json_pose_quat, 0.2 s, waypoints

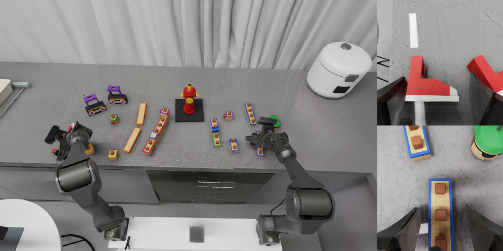R 349 -303 22, 51 -7 -86, -12 -99 0, 58. L 287 558 24, 12 67 -73, 98 -19 -1, 83. Camera -145 11 870, 55 1 -83, 3 -100 0
{"right": {"position": [0.349, -0.303, 0.022], "rotation": [0.018, 0.962, -0.060, 0.267], "gripper": 0.058}, "left": {"position": [0.287, 0.558, 0.024], "rotation": [0.236, -0.720, -0.590, -0.280], "gripper": 0.083}}

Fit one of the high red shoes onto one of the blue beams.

{"right": {"position": [0.349, -0.301, 0.018], "rotation": [0.017, 0.963, -0.060, 0.262]}, "left": {"position": [0.283, 0.553, 0.020], "rotation": [0.239, -0.725, -0.585, -0.273], "gripper": 0.084}}
